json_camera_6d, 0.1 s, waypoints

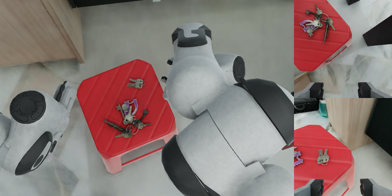R 67 -87 1121, -60 -5 80, 33 -92 19, 48. L -234 76 964, 0 21 98, -32 93 -20, 43. Camera 1157, 0 -21 -98
{"right": {"position": [0.067, -0.087, 1.121], "rotation": [-0.727, -0.378, -0.573, 0.330, -0.924, 0.190], "gripper": 0.048}, "left": {"position": [-0.234, 0.076, 0.964], "rotation": [0.949, 0.308, -0.065, -0.315, 0.928, -0.197], "gripper": 0.043}}

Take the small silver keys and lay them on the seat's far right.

{"right": {"position": [0.069, -0.086, 1.111], "rotation": [-0.719, -0.365, -0.591, 0.308, -0.930, 0.201], "gripper": 0.050}, "left": {"position": [-0.233, 0.076, 0.963], "rotation": [0.948, 0.312, -0.068, -0.319, 0.928, -0.194], "gripper": 0.044}}
